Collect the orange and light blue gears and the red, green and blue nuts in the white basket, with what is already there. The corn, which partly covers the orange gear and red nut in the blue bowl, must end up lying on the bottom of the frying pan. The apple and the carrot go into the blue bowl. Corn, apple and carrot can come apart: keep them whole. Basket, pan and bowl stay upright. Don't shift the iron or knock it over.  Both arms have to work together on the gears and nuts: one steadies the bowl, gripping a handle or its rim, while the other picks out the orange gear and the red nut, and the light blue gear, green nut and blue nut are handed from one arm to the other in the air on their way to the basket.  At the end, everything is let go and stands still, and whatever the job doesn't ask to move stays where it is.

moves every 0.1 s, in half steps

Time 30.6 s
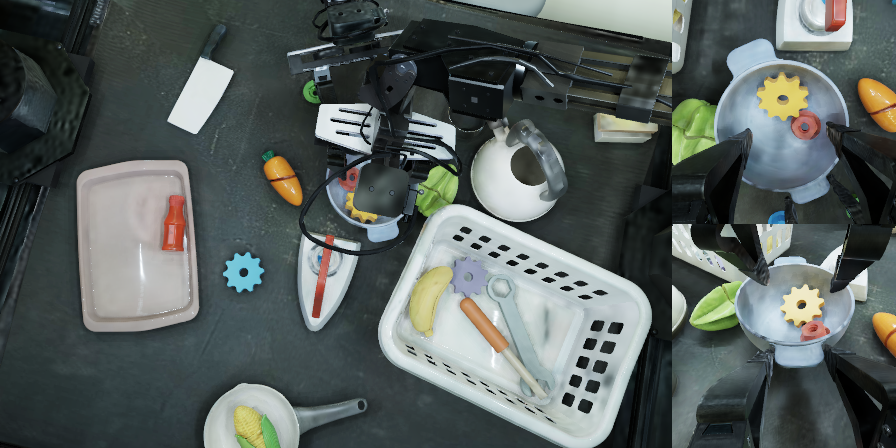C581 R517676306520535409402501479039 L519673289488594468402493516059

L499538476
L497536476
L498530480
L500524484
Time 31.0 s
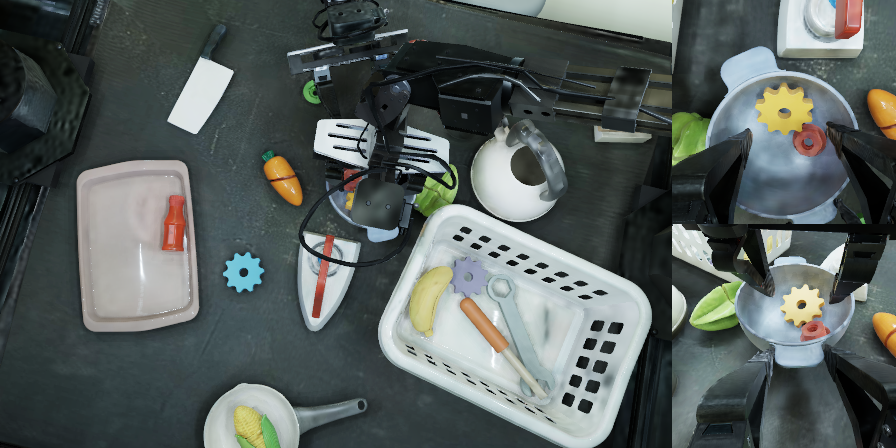C581 R517676306520535409402501479039 L519678287488594468402493516059

L500522484
L498522484
L498520484
L500520484
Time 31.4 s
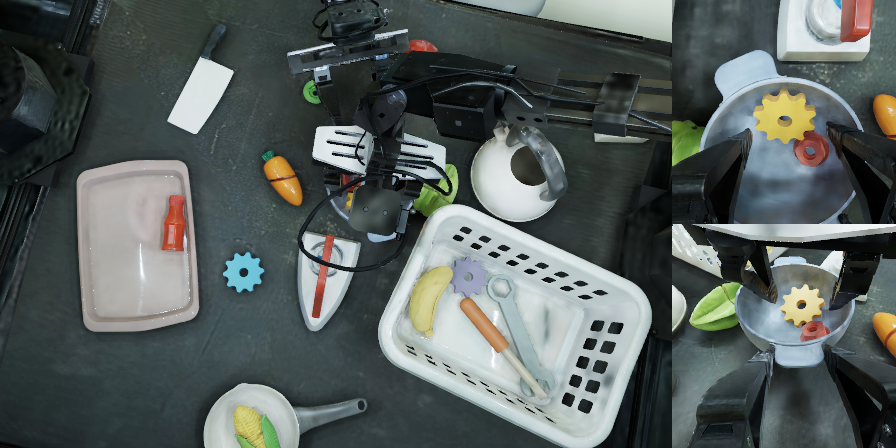C581 R517676306520535409402501479039 L518681286488594468402493516059

L501514485
L502510489
L502506489
L502506489
L502504489
L502504489
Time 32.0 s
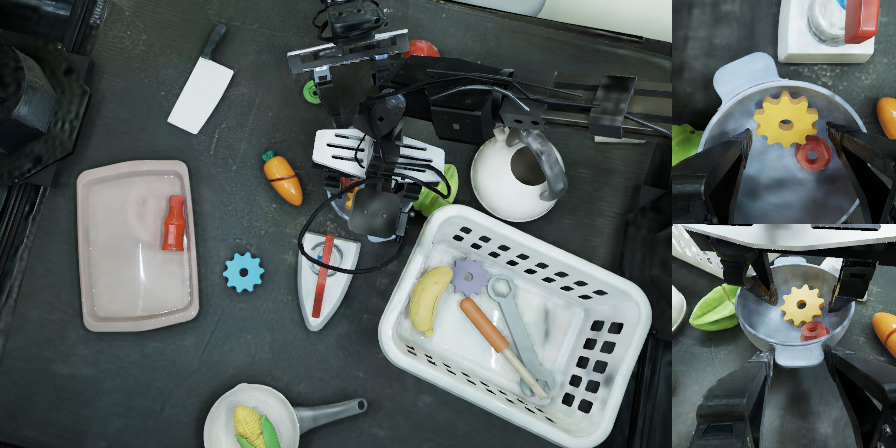C581 R517676306520535409402501479039 L518682285488594468402493516059

L502504491
L500502492
L501502494
L501502494
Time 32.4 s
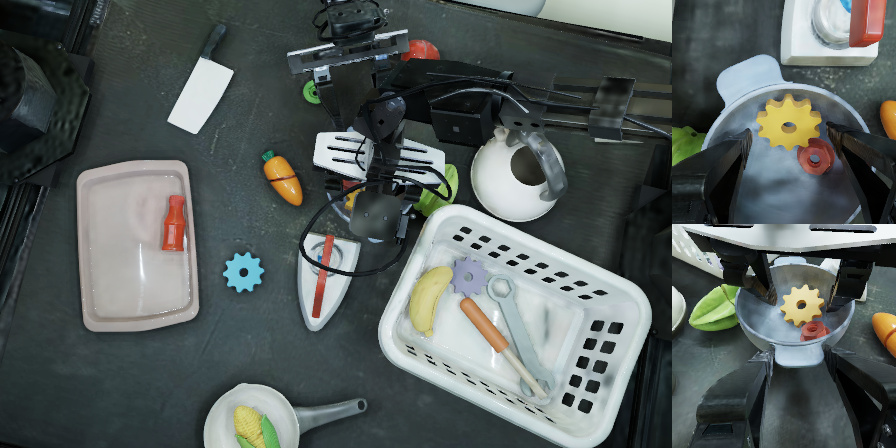C581 R517676306519535408402501480039 L519682284489594468401493515059

L499500496
hold
L499498496
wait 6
L499498496
L498496492
L498496492
L498496492
L498496492
L497494495
L497494495
L497494495
L497496495
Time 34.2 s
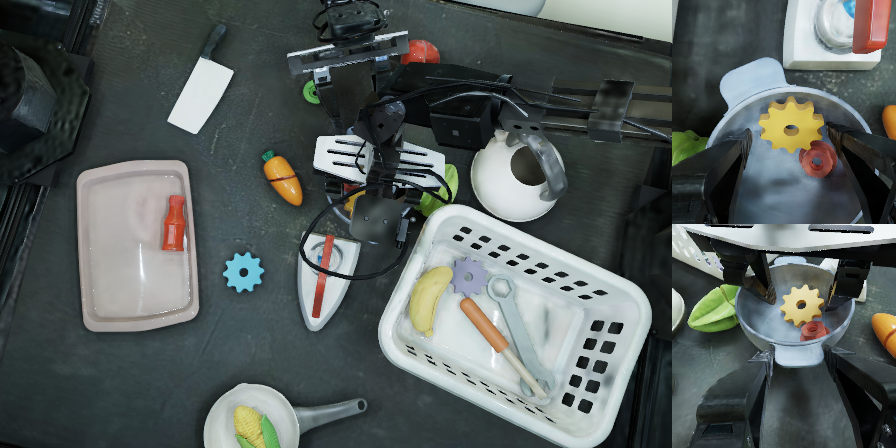C581 R517676305519535408402501480039 L519683284489594468401494515059

L497494495
L497494495
L497496497
L497496497
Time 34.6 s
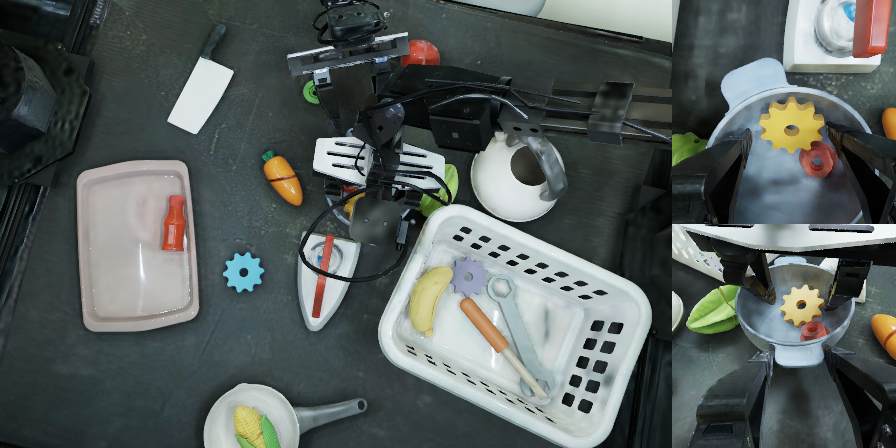C581 R517676305519535408402501480039 L519683283489594468401494515059

L498496500
R501498504
hold
L498498500500500500495
L498498500500500500495
L498498502500500500494
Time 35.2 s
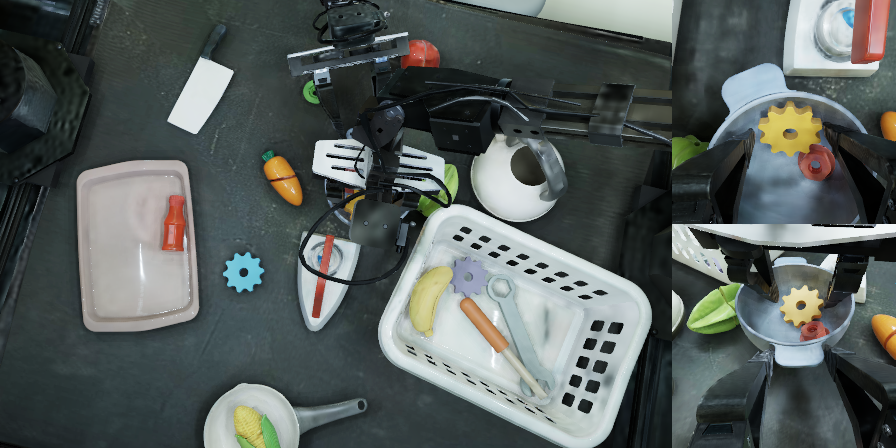C581 R517676305519535408402501480039 L518682282489594467401494514054

L499498504500500500494
L499502506500502500494
L499502506500502500494
L501502506500500500495
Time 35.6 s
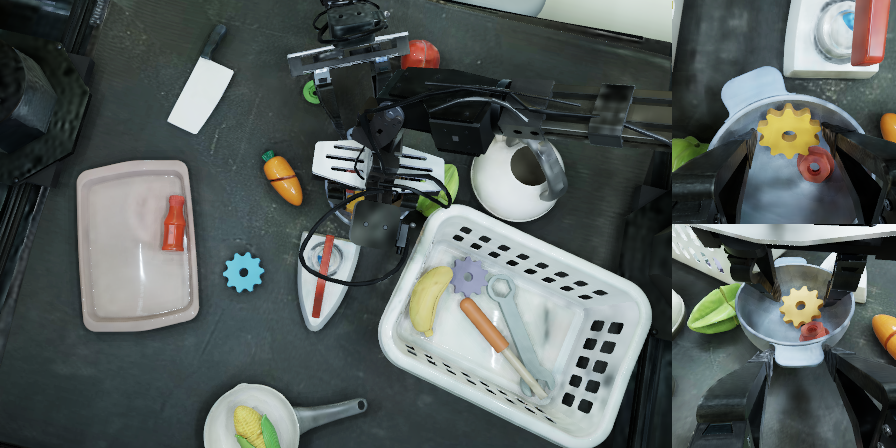C581 R517676305519535408402501480039 L518682282490594467401494514051

L499500506500500500495
L503460514500502500507
L505422521
L507392529
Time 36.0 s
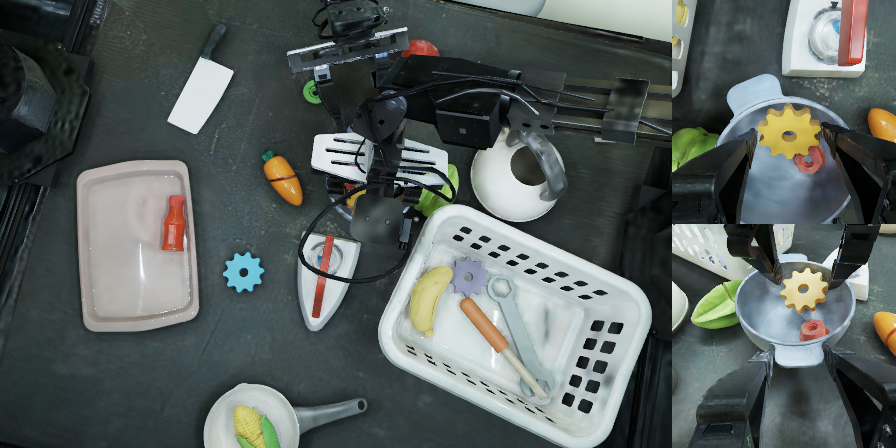C581 R517676306521535409402501478039 L518674283490594467401494513051

R498500492 L509384533
R498500490 L520388526504502501500
R497498488 L531392520508500500500
R498498490 L548406493511496495500
